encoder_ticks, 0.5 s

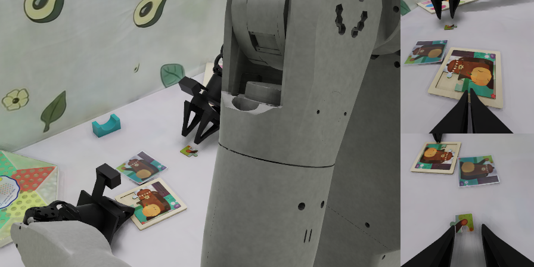R joints -7 -19 22 88 21 -14 79, 480 -32 32, -9 73 -68, 100 5 -8, 38. L joints -16 25 1 -94 -3 -8 77, 382 206 17, 12 -89 -45, -99 -13 -1, 4. Camera -329 611 823, 61 -51 -61, -64 -77 0
1967,1837,2295,3054,2292,1890,2944,38,1867,2330,2057,983,2020,1952,2926,4

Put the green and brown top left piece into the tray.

1963,1824,2304,3038,2271,1909,2935,39,1866,2330,2056,982,2017,1960,2926,4
